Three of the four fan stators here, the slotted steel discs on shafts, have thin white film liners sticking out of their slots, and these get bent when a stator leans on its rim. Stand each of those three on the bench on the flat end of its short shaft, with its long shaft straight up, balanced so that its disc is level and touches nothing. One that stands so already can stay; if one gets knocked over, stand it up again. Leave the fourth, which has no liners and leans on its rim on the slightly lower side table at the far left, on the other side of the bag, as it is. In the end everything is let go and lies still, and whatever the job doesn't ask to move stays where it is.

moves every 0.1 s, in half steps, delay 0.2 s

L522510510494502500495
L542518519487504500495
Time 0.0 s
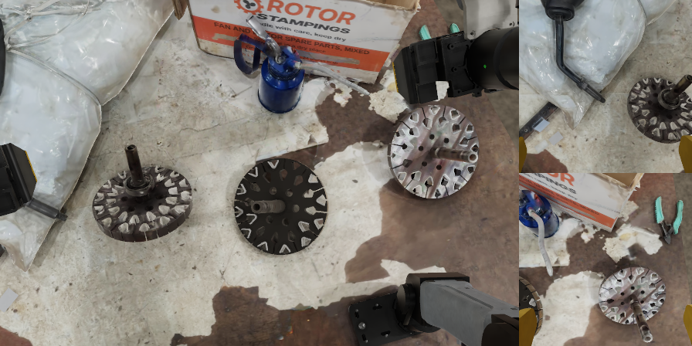C574 R558632314488589544597502523093 L422628282489589544596497529092

L562532528483506500490
L567540526478502501492
L567546521478498501500
L541534510483494500500
L535540508483492500493
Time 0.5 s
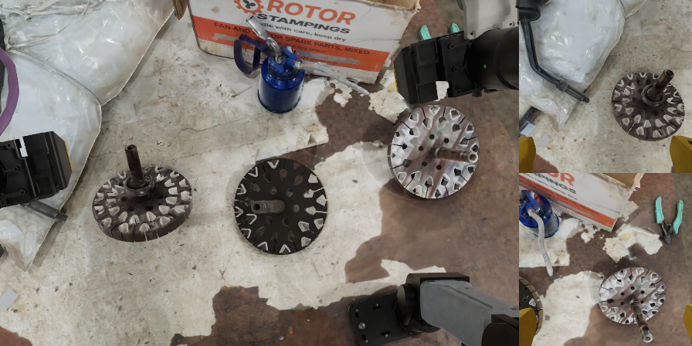C574 R558632314488589544597502523093 L436634289493593536598500520081

L540544512482494502493
L555556517480498503500
L541544515485498501500
L535546516487496502493
L535548521489496502493
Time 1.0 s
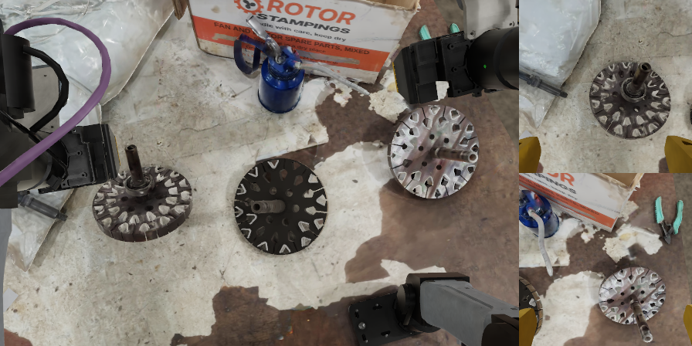C574 R558632314488589544597502523093 L445642292493596526598502518075

L543558524486498504500
L537550522487498502500
L522546516490496503491
L511540512495496502491
L507540509495498502500
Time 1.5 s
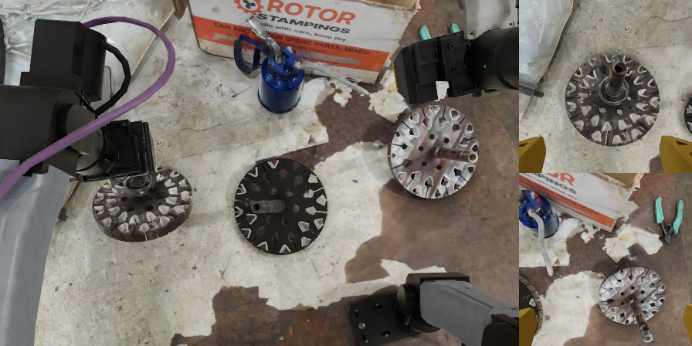C574 R558632314488589544597502523093 L452651295492598518598504518064

L507538511495500502500
L507532511
L507528509495500502500
L506524506
L507524505
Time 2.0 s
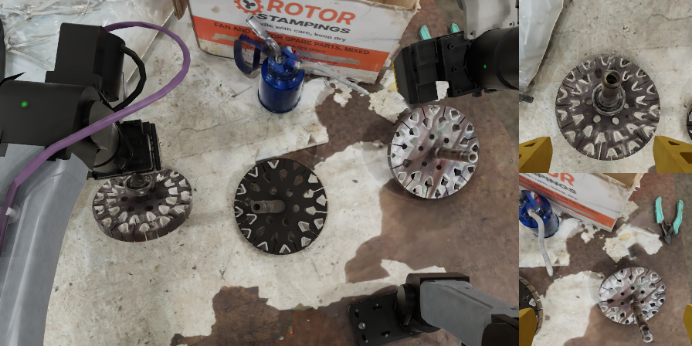C574 R558632314488589544597502523093 L454657297492598516598505518060

L506524502
L506524502495500502500
L504520501
L502516501
L501510498
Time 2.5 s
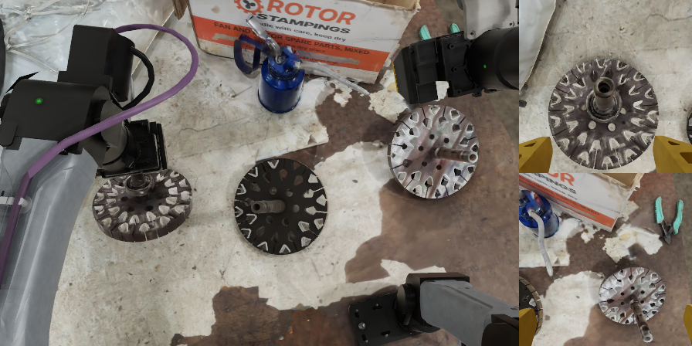C574 R558632314488589544597502523093 L455660298492599515598505518060

L501508496
L499508496
L499508496
L499508496
L501508496
L499508496
L499508496
L499508496
L499508496
L499506496
L501506496
L501506496
L499506496
L499506497
L499506497
L499506497
L499506497
L499506497
L499504496
L499504496
L501502496
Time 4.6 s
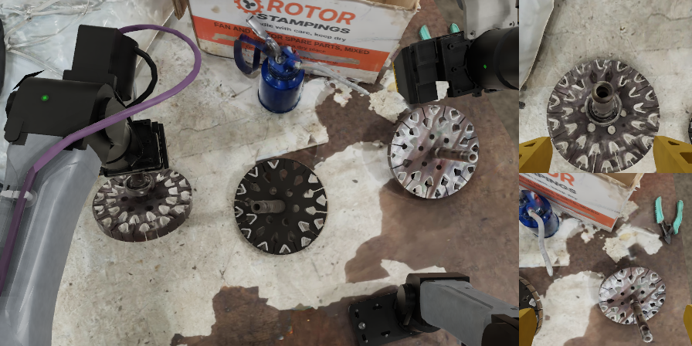C574 R558632314488589544597502523093 L455661298491599514598506518060

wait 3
L500524500
L497544503
L495552507497502501500
L495544515
L495530520
L495524515506502500500
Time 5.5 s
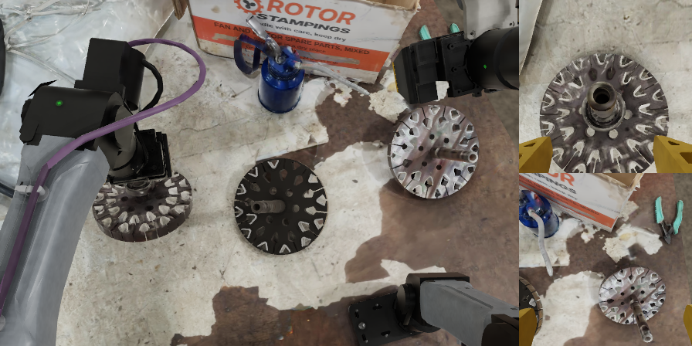C574 R558632314488589544597502523093 L455669297491599510598507518060

L495518513
L495516513
L495514513
L496516511
L495518509
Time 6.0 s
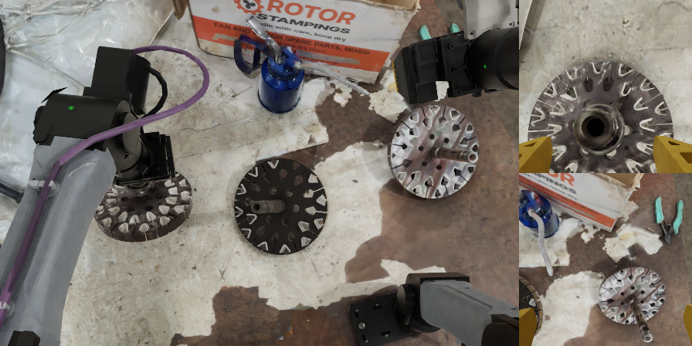C574 R558632314488589544597502523093 L455674299491599512598507518060

L495516509
L495508509502502501460
L494504506502502501460
L494500504502502501472
L497500503501502498492
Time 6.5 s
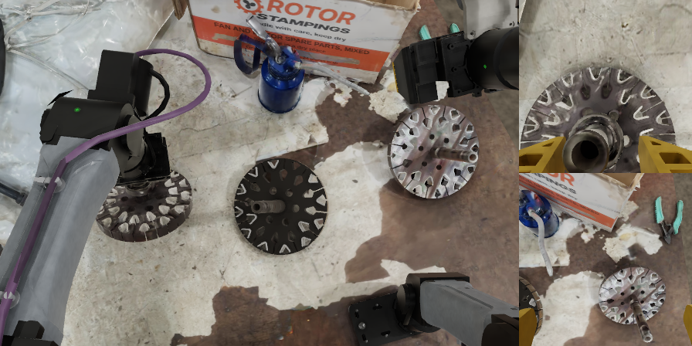C574 R558632314488589544597502523093 L454676300490599512598508518020

L499500504501502496494
L501500504501502496494
L501500504501502496495
L501500503501502496505
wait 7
L499496496510502497500
L500490487518502498500
L501484473530502498500
L502478458539502499500
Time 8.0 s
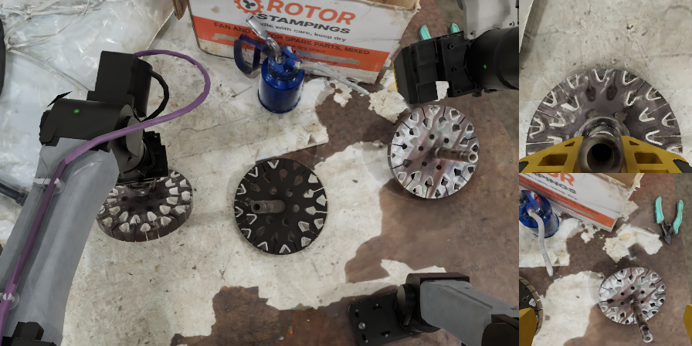C574 R558632314488589544597502523093 L454676300489598516598508518018

L504474446543500498500
L504476442544500501500
L505482457527500501500
L503486461525498500500
L502490465523498500500
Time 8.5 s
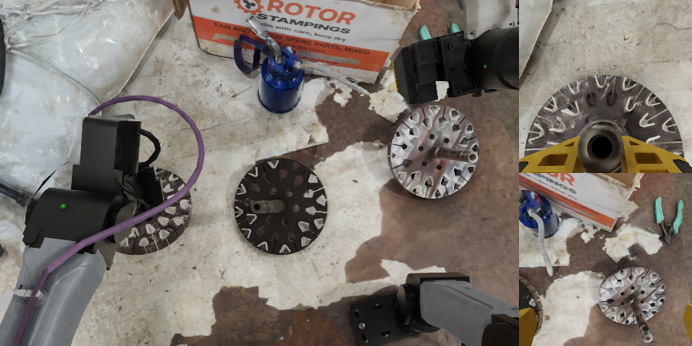C574 R558632314488589544597502523093 L454673291490589545598502517018

L502492458525498500500
L501494468517496500500
L500496475513496500500
L500498475513496500500
L501500473515498501500
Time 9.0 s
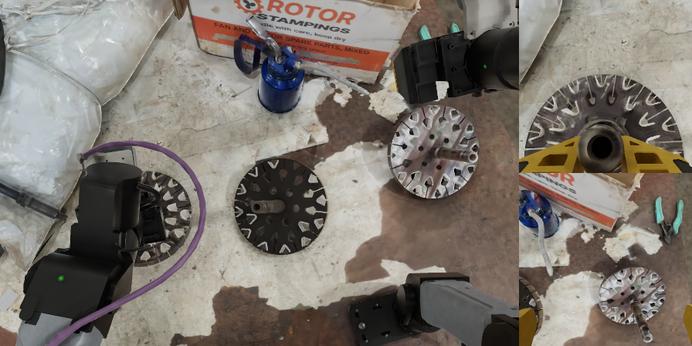C574 R558632314488589544597502523093 L454672287490582556598500518018

L501502473515498499500
L500502475513498500500
L500504477511498500500
L500504481506496500500
L498504487
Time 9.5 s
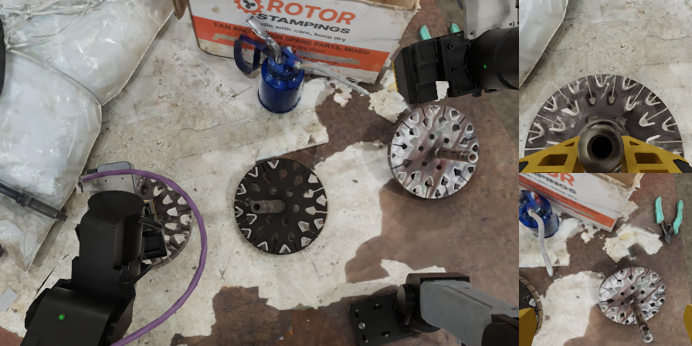C574 R558632314488589544597502523093 L454671283490575565598499517018

L500504489
L499504491
L499504491
L500504489
L499504491
L499504491
L499504491
L499504491
L499504491
L499504491
L499504491
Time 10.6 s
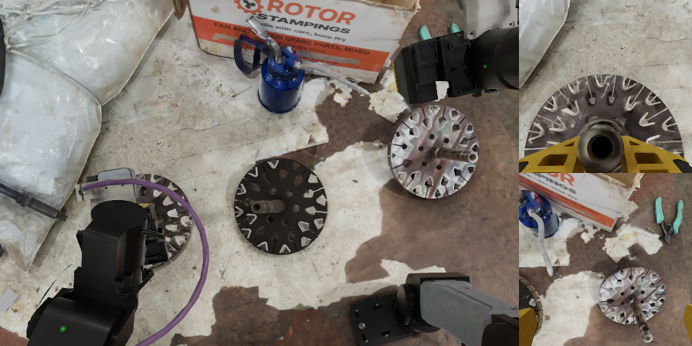C574 R558632314488589544597502523093 L454671282489574566598499518018

L499504491
L498504493
L500504494
L500504494
L500504494
L500504494
L500504494
L500504494
L500504494
L500504494
L500504494
L500504494
L502506488502502501500
L502506484508502503500
L503506484510502501500
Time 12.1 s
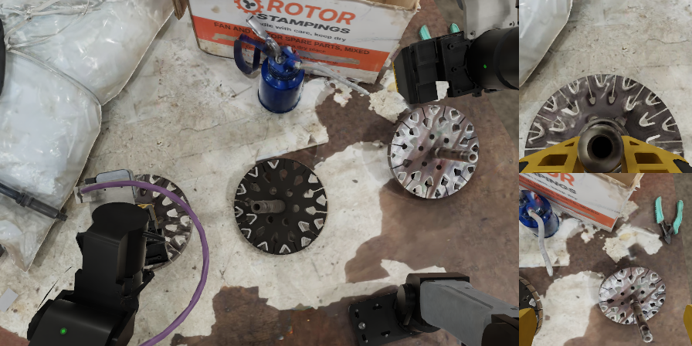C574 R558632314488589544597502523093 L454671282488573567598498520018

L501506490
L499506496
L501506498
L501508498
L501508498
